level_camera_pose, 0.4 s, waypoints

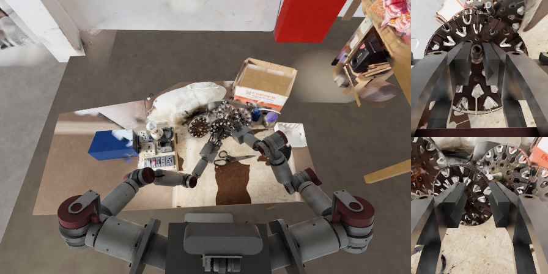R 141 1028 544, -28 68 67, 87 -11 48, 26. L 100 1114 543, 46 15 87, 55 72 -42, 13. Camera 1191, 1 91 42, 100 -1 0
R535757386472568567587489548026 L525778386546515587555572458013

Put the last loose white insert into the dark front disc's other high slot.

R543760384460566564581493558027 L525778386546515587555572458008
